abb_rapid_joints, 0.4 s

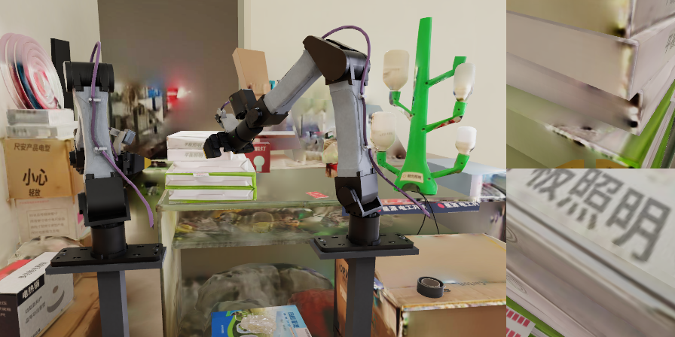R joints 36 99 61 9 5 1, 410 22 161, 75 44 -50, 52 -85 3, 87. L joints 21 115 52 39 81 21, 421 251 134, 49 -87 -6, -87 -49 3, 0. Camera -711 61 315, 98 -12 -18, -12 -99 0
T_ROB_R: MoveAbsJ [36.4,99.2,60.6,8.5,5.3,0.6], vmax, fine, tool0;
T_ROB_R: g_MoveTo 87.2;
T_ROB_L: MoveAbsJ [21.3,115.0,52.4,39.3,81.3,21.3], vmax, fine, tool0;
T_ROB_L: g_MoveTo 0.0;

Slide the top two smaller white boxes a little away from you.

T_ROB_R: MoveAbsJ [37.6,101.8,62.1,8.7,3.2,1.7], vmax, fine, tool0;
T_ROB_R: g_MoveTo 86.8;
T_ROB_L: MoveAbsJ [21.6,114.4,52.5,38.4,78.8,21.6], vmax, fine, tool0;
